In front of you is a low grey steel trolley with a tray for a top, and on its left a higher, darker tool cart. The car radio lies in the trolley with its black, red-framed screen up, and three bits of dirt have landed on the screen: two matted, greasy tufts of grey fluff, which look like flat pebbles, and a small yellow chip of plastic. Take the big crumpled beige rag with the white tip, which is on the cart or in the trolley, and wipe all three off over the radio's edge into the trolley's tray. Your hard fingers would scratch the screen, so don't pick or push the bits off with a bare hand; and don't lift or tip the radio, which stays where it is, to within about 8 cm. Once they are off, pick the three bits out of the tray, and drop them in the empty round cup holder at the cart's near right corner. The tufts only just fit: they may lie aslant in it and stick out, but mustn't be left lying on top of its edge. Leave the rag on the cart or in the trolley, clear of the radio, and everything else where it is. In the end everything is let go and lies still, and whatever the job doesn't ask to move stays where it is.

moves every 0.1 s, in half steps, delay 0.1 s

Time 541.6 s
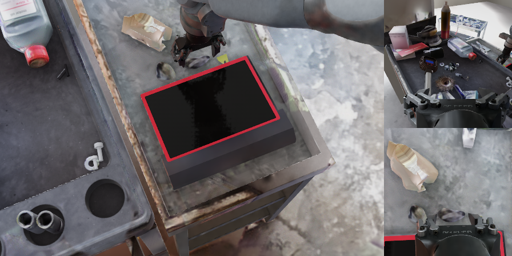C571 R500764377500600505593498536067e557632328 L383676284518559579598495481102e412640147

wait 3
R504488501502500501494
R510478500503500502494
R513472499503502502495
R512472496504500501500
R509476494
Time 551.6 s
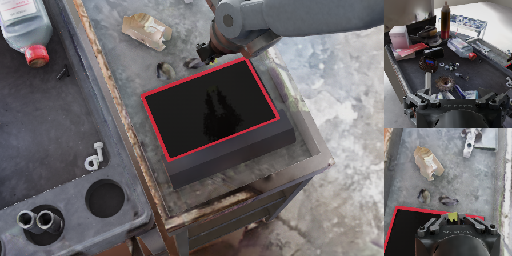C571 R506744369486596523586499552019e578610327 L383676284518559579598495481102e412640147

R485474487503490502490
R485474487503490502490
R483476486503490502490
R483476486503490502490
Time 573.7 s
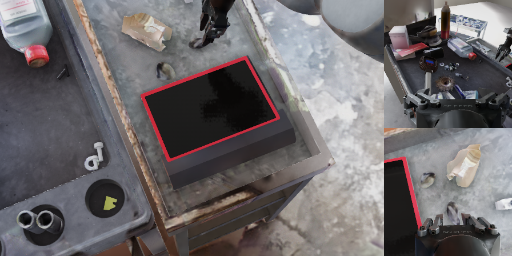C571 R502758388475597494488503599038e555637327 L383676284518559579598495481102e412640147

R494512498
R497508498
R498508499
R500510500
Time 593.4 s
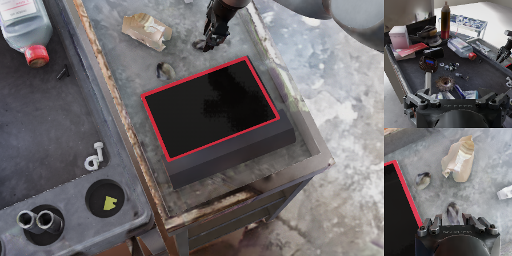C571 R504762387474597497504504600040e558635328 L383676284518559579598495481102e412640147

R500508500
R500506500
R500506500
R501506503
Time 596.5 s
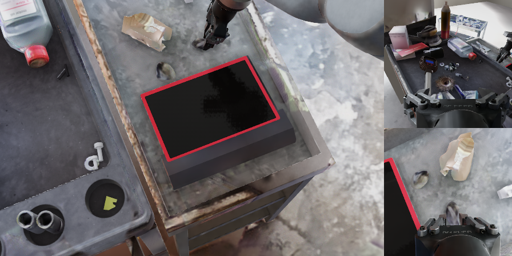C571 R504764386475597497504504600027e558636328 L383676284518559579598495481102e412640147

R501476503
R500464510
R500468514
R499482512
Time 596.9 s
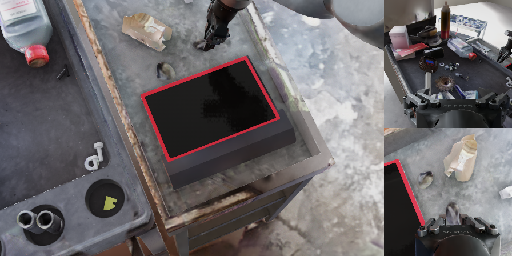C571 R504760386475597497503504600027e559634328 L383676284518559579598495481102e412640147

R499492509
R498492510
R498490510
R498490510
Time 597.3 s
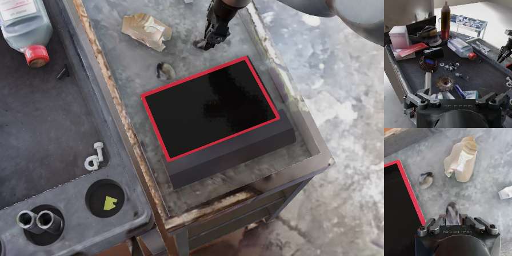C571 R504760385475597497503504600027e559633328 L383676284518559579598495481102e412640147

R499492509
R499498504
R499498504
hold
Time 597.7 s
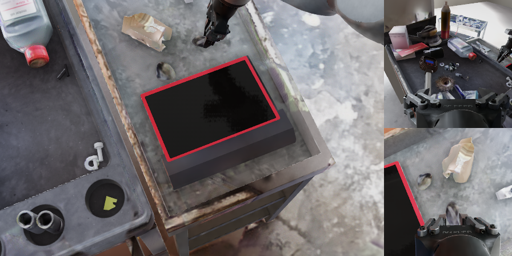C571 R504759386475597497504504600027e559632328 L383676284518559579598495481102e412640147

hold
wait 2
R497488498
R495476497
R495470497
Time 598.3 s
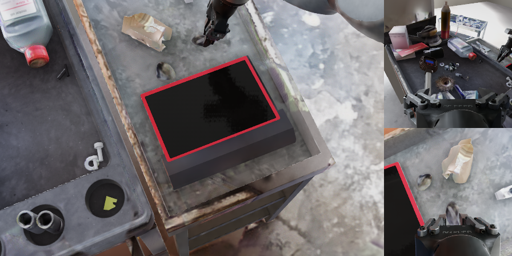C571 R503758386475597498504504600027e560631328 L383676284518559579598495481102e412640147

R496470495
R495472494
R495470494
R496474495500498500500
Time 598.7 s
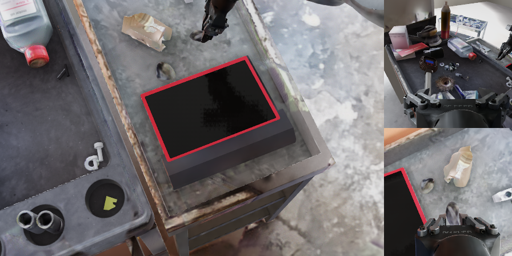C571 R502752386474597498504503600027e561626329 L383676284518559579598495481102e412640147

R491476492
R485480487501498503500
R481480485e514486500
R484480484
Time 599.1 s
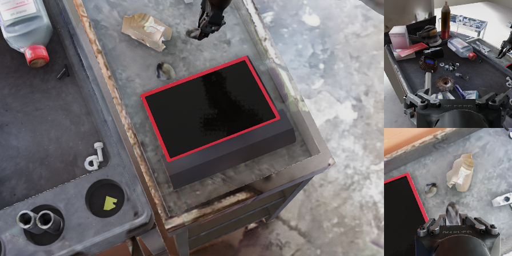C571 R500747384473596498503503600027e563621329 L383676284518559579598495481102e412640147

R481478485
R481478485502496501500
R483478486
R485480487
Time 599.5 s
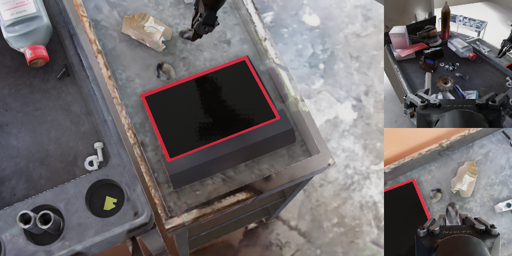C571 R496742381473596498501503600027e564618329 L383676284518559579598495481102e412640147

R483480486499498502500
R481480485
R481480485
R483478486502498501500e511488498
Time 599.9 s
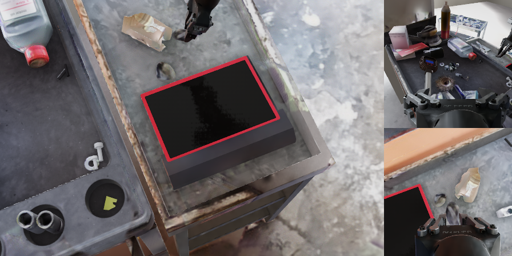C571 R493739379472596497501503600027e564616329 L383676284518559579598495481102e412640147

R481478485e511488498
R483480483
R481480485501498503500
R483480486
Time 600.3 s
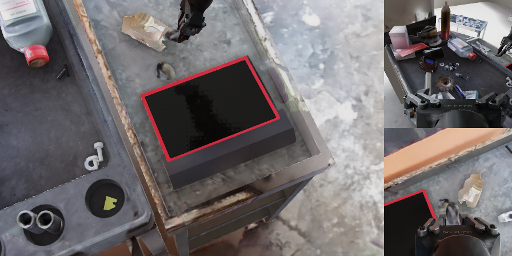C571 R490735377471596498500502600027e565613328 L383676284518559579598495481102e412640147

R485480487
R483478486
R481478485501498503500
R480478484
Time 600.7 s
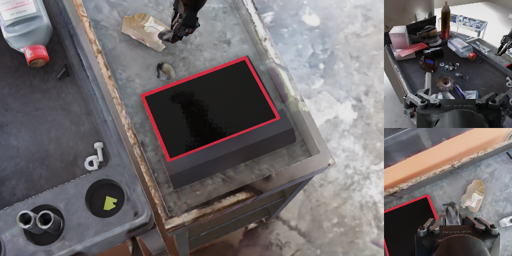C571 R486730374470595498499502600027e566610328 L383676284518559579598495481102e412640147

R483480483
R483480486502498501500
R481480485
R483480486
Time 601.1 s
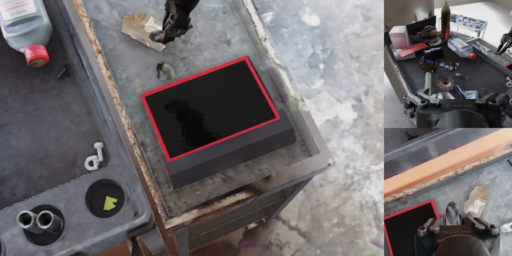C571 R482726371469595498499501600027e566607328 L383676284518559579598495481102e412640147

R483480486500498500500
R481480485499496502500
R480478484
R481478485e491476496
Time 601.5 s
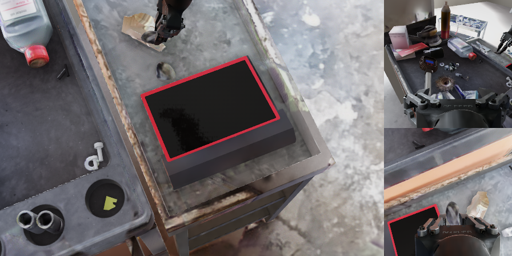C571 R479722369468595497497502600027e565605327 L383676284518559579598495481102e412640147

R481478485502498501500e489474495
R485482487
R484482484502498501500
R484482484
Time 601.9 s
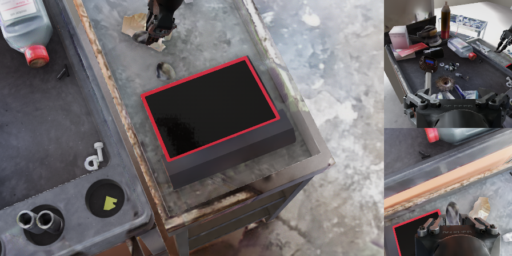C571 R475718366467594498497501600027e564601326 L383676284518559579598495481102e412640147

R484482481
R484482481502498501500
R482482480
R482482480499496502500e487478494
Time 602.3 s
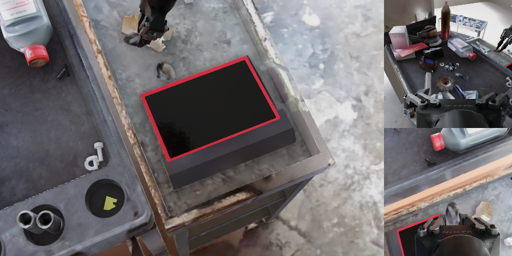C571 R472715363466594498496500600027e564598326 L383676284518559579598495481102e412640147

R482482480e486476493
R485484483
R486486481503498499500
R487488484
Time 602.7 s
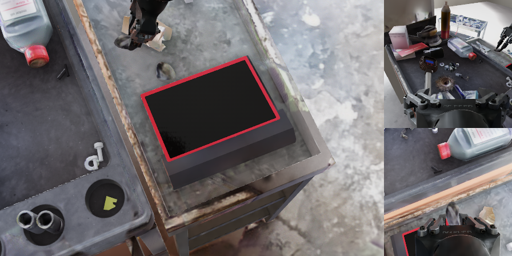C571 R469711360466594498495501600027e562596325 L383676284518559579598495481102e412640147

R488490479
R489492478
R486492471499498502500
R486492471
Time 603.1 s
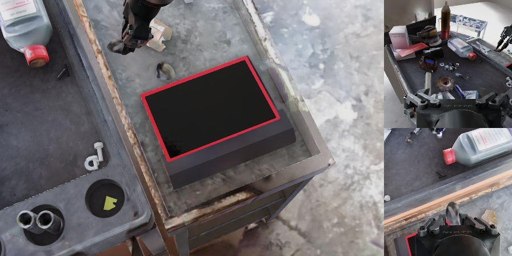C571 R466709357465594498494500600027e562594324 L383676284518559579598495481102e412640147

R489496470e489478492
R489498470502498501500e487476491
R494502469
R494502469
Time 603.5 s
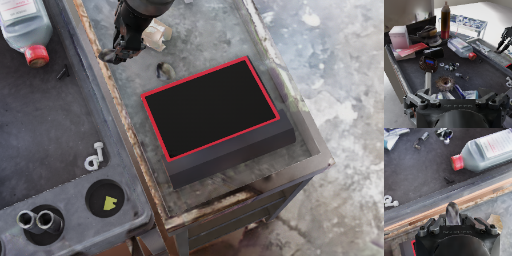C571 R463708351464593498494499600027e560591323 L383676284518559579598495481102e412640147

R493502468
R490500469500498500500
R490500466
R490500469500498500500
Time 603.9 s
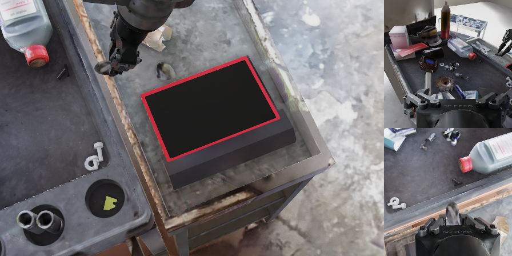C571 R462708345464593498493500600027e560590323 L383676284518559579598495481102e412640147

R491500467
R491502467502498501500e490484493
R491500467e487482494
R494502469
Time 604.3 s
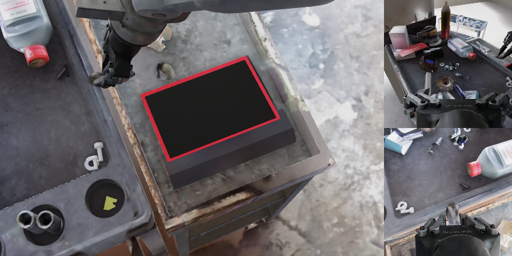C571 R459708340463593498493499600027e559589322 L383676284518559579598495481102e412640147

R494504469500498500500
R493502468
R491502467
R493500468500496500500
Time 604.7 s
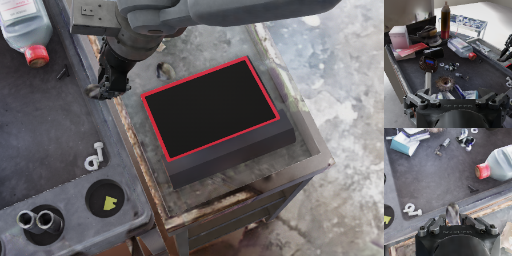C571 R458708334462593498492499600027e558587322 L383676284518559579598495481102e412640147

R494500467
R494500469
R495502465
R497502466502498501500
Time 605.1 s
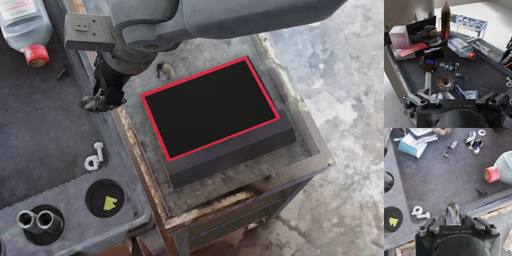C571 R456708329462593498491499600027e558587322 L383676284518559579598495481102e412640147

R497502466
R498502464e492488494
R498500467e492488494
R502502470
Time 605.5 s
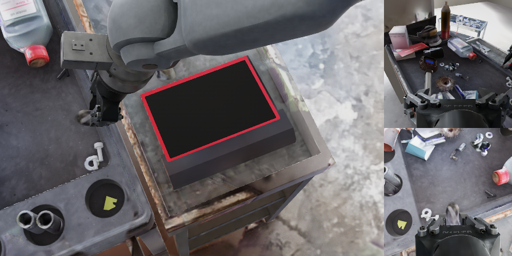C571 R455708322461592498491498600027e557586321 L383676284518559579598495481102e412640147

R503504468
R502502465
R503502463
R504502466
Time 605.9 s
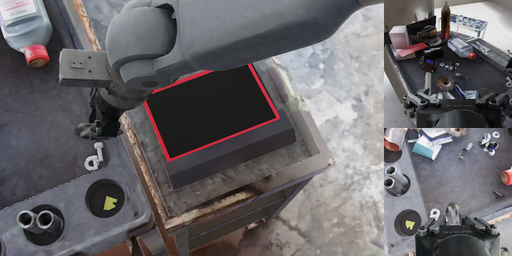C571 R455709316462592498491498600027e556585321 L383676284518559579598495481102e412640147

R506502467
R506502467
R507502466
R507502466
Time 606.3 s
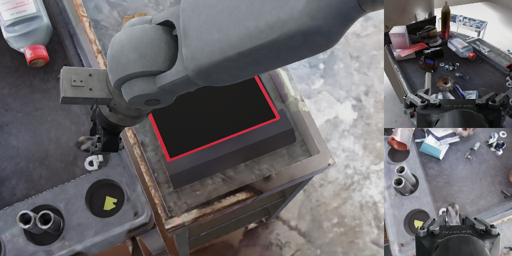C571 R456709311462592498491498600027e556585321 L383676284518559579598495481102e412640147

R507502466
R508502467
R508502467
R508502467
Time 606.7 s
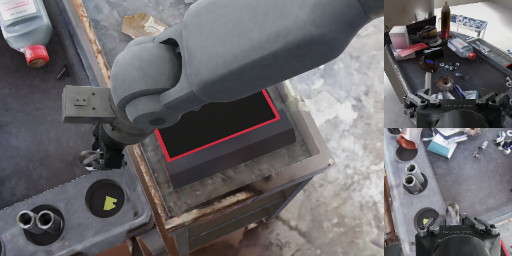C571 R458709306462592498491498600027e556585321 L383676284518559579598495481102e412640147

R508502467
R508502467
R509502470
R508502471
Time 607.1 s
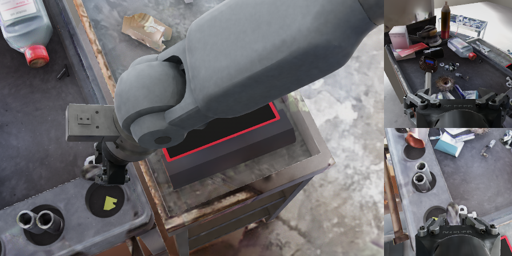C571 R459710300462592498491498600027e556585321 L383676284518559579598495481102e412640147

R506502477
R506504480e507508505
R505504482e507512505
R508506479
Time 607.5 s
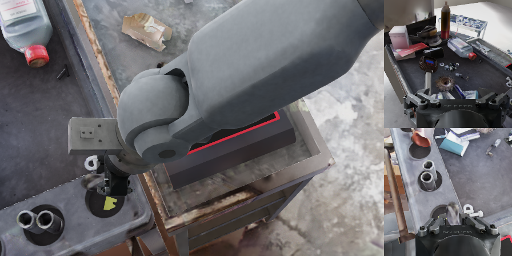C571 R460710296462592498491498600027e556585321 L383676284518559579598495481102e412640147

R506504480
R505504482
R504504483
R503504485
